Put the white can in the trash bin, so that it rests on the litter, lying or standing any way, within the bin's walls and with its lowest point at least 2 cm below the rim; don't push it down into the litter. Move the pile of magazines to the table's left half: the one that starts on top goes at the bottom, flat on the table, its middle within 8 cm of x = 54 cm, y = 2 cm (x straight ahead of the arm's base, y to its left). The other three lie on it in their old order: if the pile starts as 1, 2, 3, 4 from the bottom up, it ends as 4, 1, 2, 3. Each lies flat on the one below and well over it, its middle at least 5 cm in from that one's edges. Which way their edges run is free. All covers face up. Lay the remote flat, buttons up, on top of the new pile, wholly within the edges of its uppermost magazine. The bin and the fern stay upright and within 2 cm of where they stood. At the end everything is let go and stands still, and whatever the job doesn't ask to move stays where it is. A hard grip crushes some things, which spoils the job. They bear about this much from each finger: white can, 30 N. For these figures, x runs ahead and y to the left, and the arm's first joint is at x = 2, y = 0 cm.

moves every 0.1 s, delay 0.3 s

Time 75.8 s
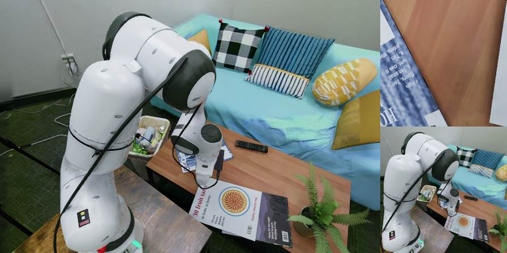C546 R516704374497598517479516404082e488543335

R478503475490508499500
R487510482494504499500
R494516489497502499500
R501521490
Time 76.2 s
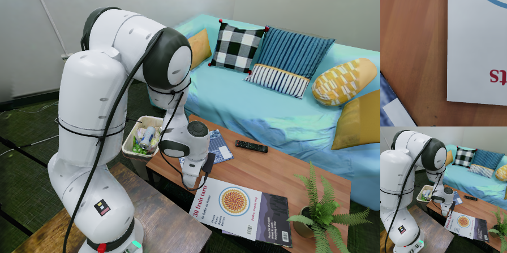C546 R507706366499600504468504405082e478541343

R503524491
R504524493
R504520495
R504517497e522519504
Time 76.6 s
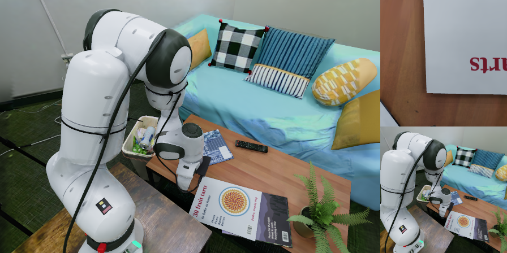C546 R503709364499600501464501407082e479543345

R503515498
R503513498
R503513498499497499500
R503512497499497499500
